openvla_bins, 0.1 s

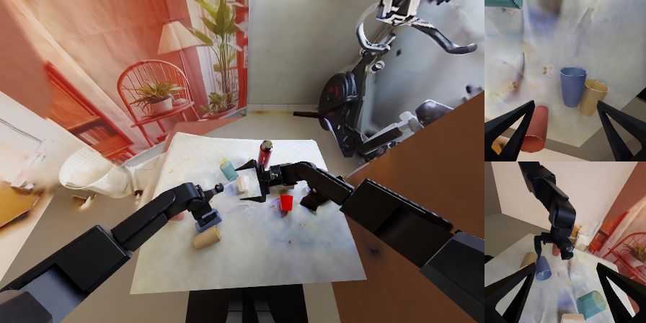R -6 78 529, -98 20 5, -18 -96 22, 98. L -150 191 616, 9 51 86, 56 68 -46, 100. Base. Camera 760, 0 -50 -87

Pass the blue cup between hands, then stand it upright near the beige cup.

123 131 128 125 126 128 255 136 129 130 125 128 129 255 128 128 128
